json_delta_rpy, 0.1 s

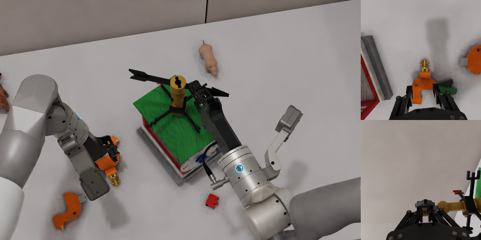R 559 -45 307, 95 33 0, 0 0 -100, 8. L 526 152 76, -11 -24 -96, -30 93 -20, 37. Camera 183 39 1065, 39 -6 -92, -15 -99 0

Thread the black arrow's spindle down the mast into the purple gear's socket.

{"right": {"position": {"x": 0.0, "y": 0.1, "z": 0.3}, "grip": 0.00}, "left": {"grip": 0.52}}
